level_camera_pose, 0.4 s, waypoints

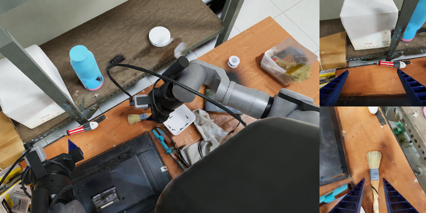R -49 882 288, -54 84 -10, -18 0 98, 40. L -325 760 136, -37 56 74, 90 2 43, 103. Camera 922, 0 94 34, 100 0 0
R488721322446584490482500598040 L419690284463556574590502543103

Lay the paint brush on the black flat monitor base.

R486722323446584488478500598040
